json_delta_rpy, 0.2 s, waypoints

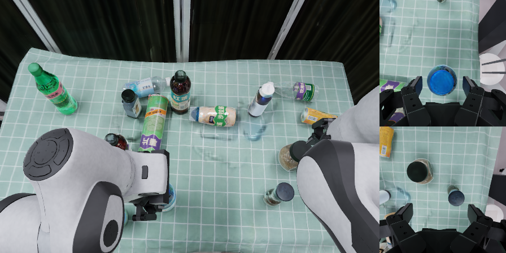R 379 -275 257, 1 -5 -100, -100 -2 -1, 85. L 309 65 209, 2 -34 -94, -100 -6 0, 64. Camera 218 15 844, 37 -2 -93, 4 -100 4

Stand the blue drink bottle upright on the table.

{"right": {"position": {"x": 36.6, "y": -20.6, "z": -44.6}, "rotation": {"roll": -3.4, "pitch": -0.1, "yaw": 0.5}}, "left": {"position": {"x": 1.0, "y": -3.0, "z": -7.5}, "grip": 0.28}}
